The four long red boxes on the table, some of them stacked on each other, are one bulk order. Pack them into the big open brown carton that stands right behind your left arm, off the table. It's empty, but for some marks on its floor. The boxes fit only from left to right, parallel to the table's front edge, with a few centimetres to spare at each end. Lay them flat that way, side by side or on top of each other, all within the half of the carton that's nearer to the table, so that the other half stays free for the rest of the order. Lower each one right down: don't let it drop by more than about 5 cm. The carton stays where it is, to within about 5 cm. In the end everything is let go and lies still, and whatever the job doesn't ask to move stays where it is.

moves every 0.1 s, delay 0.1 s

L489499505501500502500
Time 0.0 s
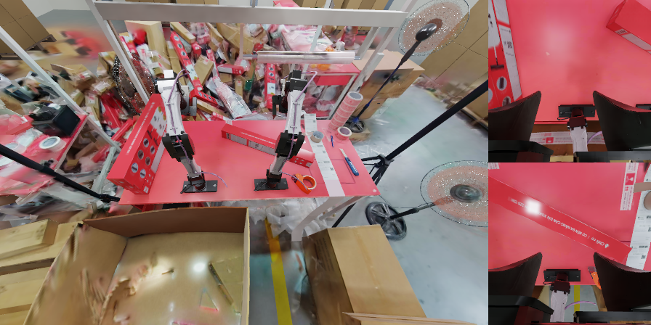C556 R558643426497587549600501505087 L426646417497587548600501503087

L477499511501500504500
L465498516502501506500
L458495519504502508500
L462492517504503508500
L461490514505504508500
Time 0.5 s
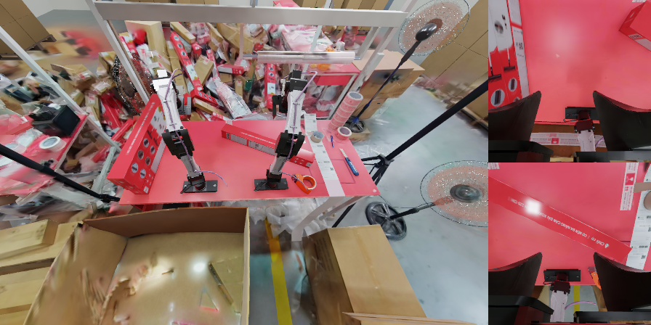C556 R558643426497587549600501505087 L415647421492588547600506506087

L459490513505505508500
L455491512505505508500
L466491511504505507500
L466492509504506507500
L463491508505506507500
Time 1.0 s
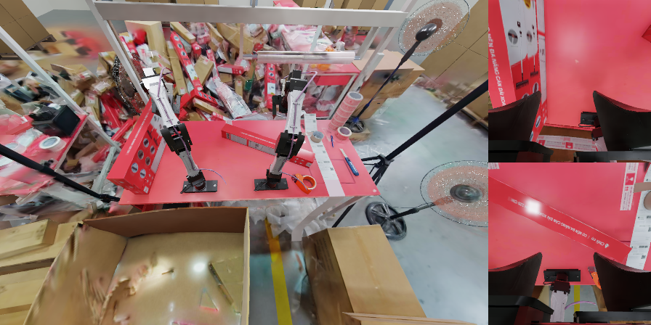C556 R558643426497587549600501505087 L399647424486586549599514505087

L456491507505505508500
L465492506504505506500
L466493504504505506500
L462492503505505507500
L456492501505505507500
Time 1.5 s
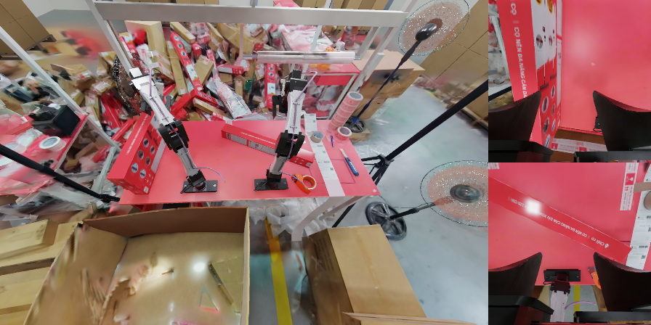C556 R558643426497587549600501505087 L384646424481584551598520504087

L465493502504505506500
L466496500504506506500
L464496499505506506500
L457496495505505507500
L466496498504505505500
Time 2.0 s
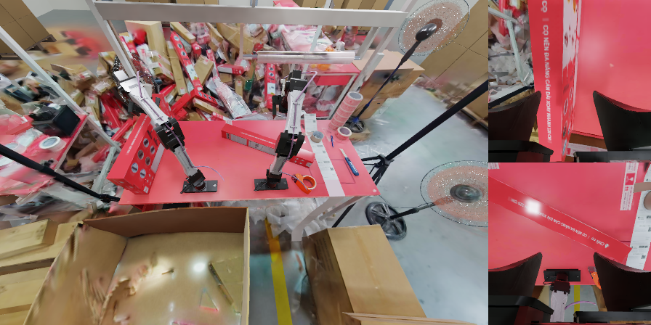C556 R558643426497587549600501505087 L368646422476581553597526504087

L471500498504505504500
L476502499504506503500
L476504497504505503500
L480508498503504501500
L484510500502504500500
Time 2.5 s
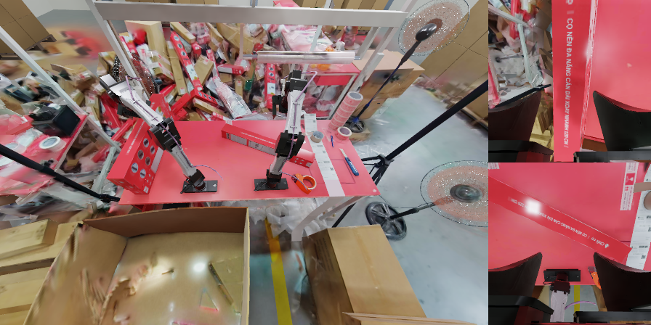C556 R558643426497587549600501505087 L357647418473578556595530503087

L489510501501504499500
L493511502501504499500
L495511503501503499500
L497511502501502498500
L498509501502502498500
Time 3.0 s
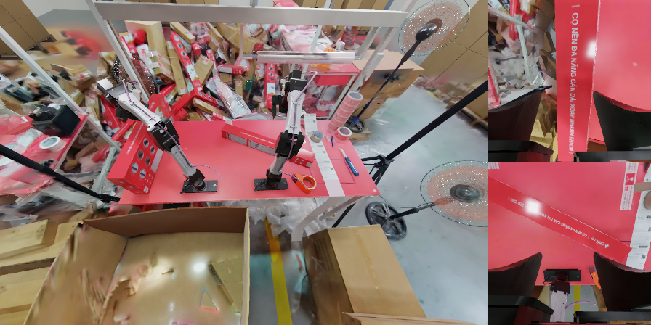C556 R558643426497587549600501505087 L353651418475579557596529502087

L498508501502502498500
L499506501502502499500
L499501502503502500500
L500498501503502500500
L500495501503502501500
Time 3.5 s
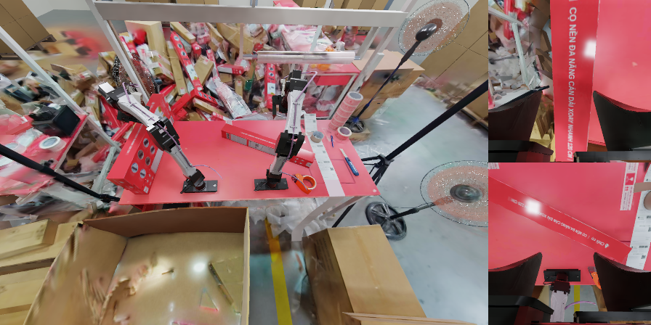C556 R558643426497587549600501505087 L353656418477580556596527501087

L500495501503502501500
L499495500502502501500
L500495500502502501500
L499495500502501501500
L499495500502501501500
L500495500502501501500
L499494500502501501500
L500495500502501501500
L499494500502501501500
L499495500502501501500
L499495500502501501500
L499494500502501501500
L500494500502501501500
L499495500502501501500
L499494500502501501500
L500495500502501501500
L499494500502501501500
L499495500502501501500
L499494500502501501500
L499495500502501501500
L499494500502501501500
L499494500502501501500
L501497501503502502500
L503499501503502502500
L506501500503502501500
L509496500504502502500
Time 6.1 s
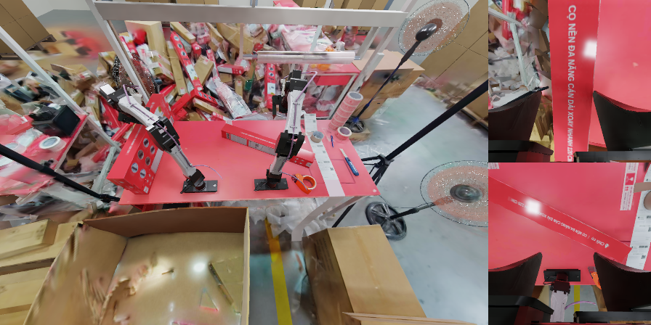C556 R558643426497587549600501505087 L353659419478580556597526501087

L510491501504502503500
L509489501504502503500
L507492501504502503500
L505495502504502502500
L506497502503502502500
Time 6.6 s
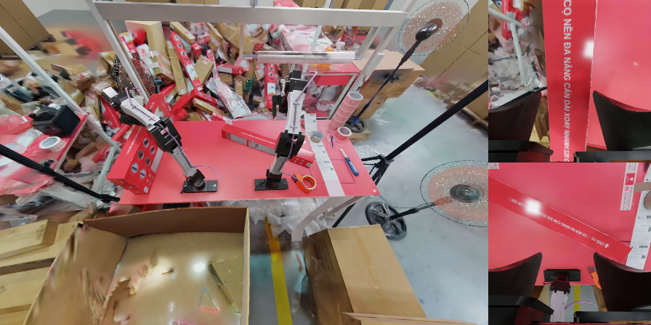C556 R558643426497587549600501505087 L354661418477579557596527501087

L506497502503502502500
L506497502504502502500
L506495502504502502500
L503493502504502502500
L500492502504502502500
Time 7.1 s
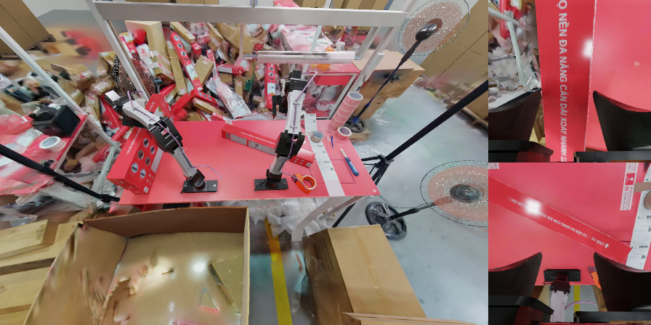C556 R558643426497587549600501505087 L354664418478579556596526501087

L497492503504502502500
L496493503503502502500
L494495503503502502500
L491496503503502502500
L490497503503502502500
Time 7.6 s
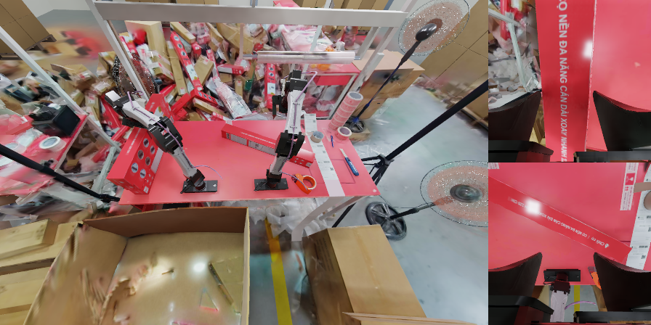C556 R558643426497587549600501505087 L354664418478579557596527501087

L491501503503502499500
L493503504503502496500
L495503504503502493500
L495502504503502493500
L496502504503501493500
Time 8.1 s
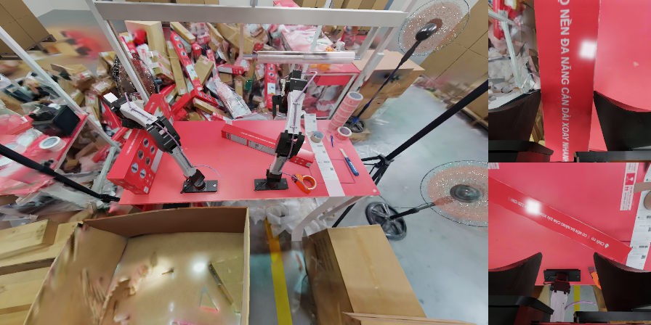C556 R558643426497587549600501505087 L353667418482580557598521500087

L497500504504501494500
L497501504504501494500
L498501504504501493500
L498502504504501493500
L498503505504501493500
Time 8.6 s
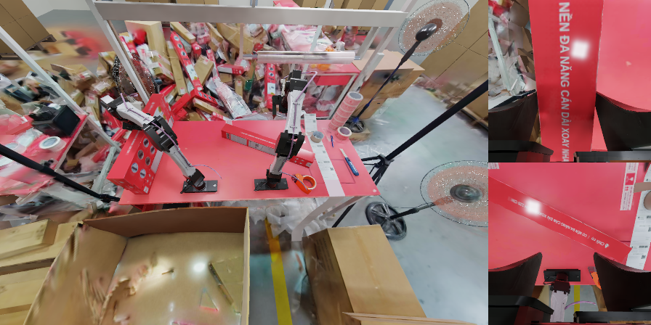C556 R558643426497587549600501505087 L353670418490582557599512500087

L499503504504501493500
L499503504504500492500
L498501504504500493500
L497498505504500496500
L497496505504500498500
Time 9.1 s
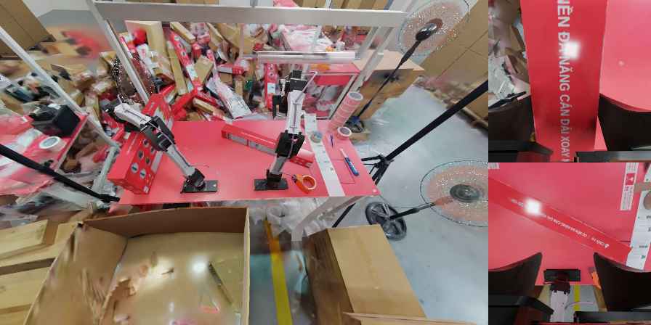C556 R558643426497587549600501505087 L353674418498582557600502500087

L498494504504500499500
L498494504503500499500
L498495503503500499500
L498495503503500499500
L498496503503500499500
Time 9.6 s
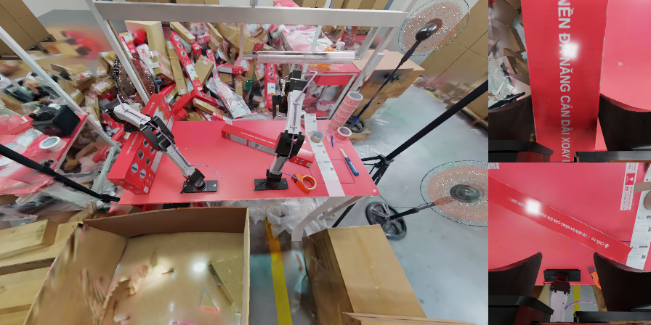C556 R558643426497587549600501505087 L353674418499582558600501500087

L498496503503500499500
L498496503503500499500
L498496503503500499500
L498496503503500499500
L498496503
L498498502
hold
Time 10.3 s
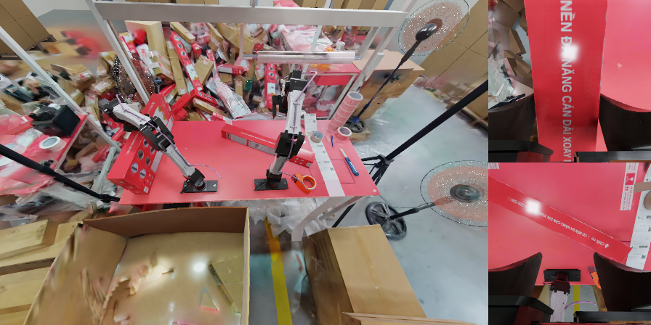C556 R558643426497587549600501505087 L353673419499581559600501500087

hold
hold
hold
L500500499500500500460
L500500499500500500460
L499500500500500501460
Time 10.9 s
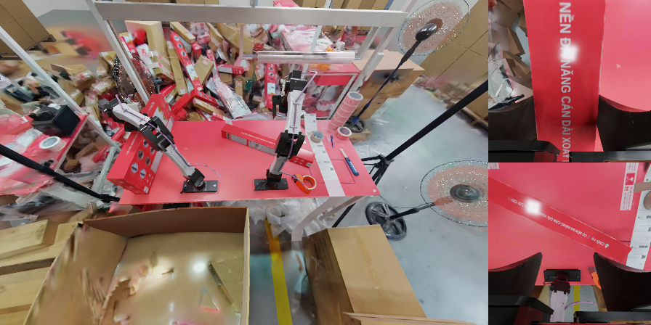C556 R558643426497587549600501505087 L353673419500580560600500500077

L499500500500500501460
L499500500500500501460
L499500500500500501460
hold
L499495499500500502490
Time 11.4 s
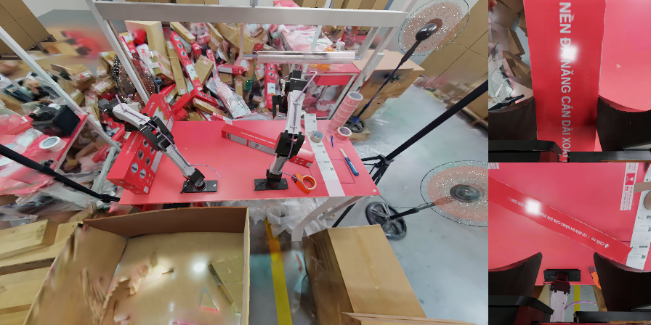C556 R558643426497587549600501505087 L353673419500580560600500500074

L499490498500500503490
L499481496500500505490
L498471494500500508490
L496458487500500511490
L494447482501500515490
L493447474503500516490
L494451468504500516490
